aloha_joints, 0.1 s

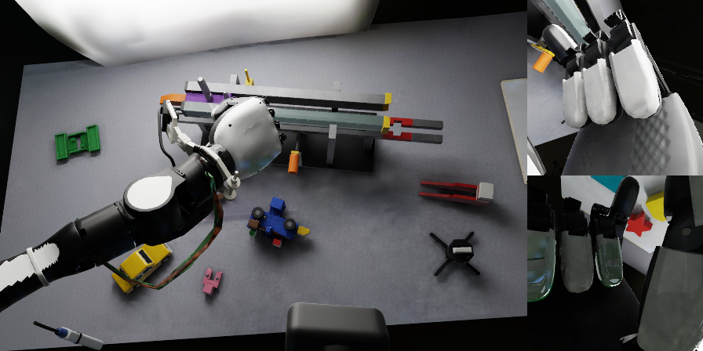R joints -39 -33 74 -29 -28 -22, 392 -493 139, -17 30 -94, -88 38 29, 30, tips 48 101 69, 50 47 74, 23 76 8, 36 74 -7, 49 74 -22. L joints 14 -39 31 75 14 34, 396 162 192, 15 9 -98, 60 -80 2, 30, tips 27 -107 64, 26 -52 67, 13 -81 2, 28 -79 -10, 44 -78 -23. Camera 142 22 852, 28 12 -95, 7 -99 -11
[0.251, -0.689, 0.538, 1.310, 0.252, 0.593, 0.31, 0.027, -0.107, 0.064, 0.026, -0.052, 0.067, 0.013, -0.081, 0.002, 0.028, -0.079, -0.010, 0.044, -0.078, -0.023, -0.674, -0.571, 1.288, -0.497, -0.483, -0.381, 0.32, 0.048, 0.101, 0.069, 0.050, 0.047, 0.074, 0.023, 0.076, 0.008, 0.036, 0.074, -0.007, 0.049, 0.074, -0.022]

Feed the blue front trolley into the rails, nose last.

[0.342, -0.675, 0.554, 1.366, 0.062, 0.605, 0.37, 0.027, -0.107, 0.064, 0.026, -0.052, 0.066, 0.013, -0.081, 0.003, 0.028, -0.079, -0.010, 0.044, -0.078, -0.023, -0.674, -0.571, 1.288, -0.497, -0.483, -0.381, 0.37, 0.048, 0.100, 0.069, 0.050, 0.047, 0.074, 0.023, 0.076, 0.008, 0.036, 0.074, -0.007, 0.049, 0.074, -0.022]
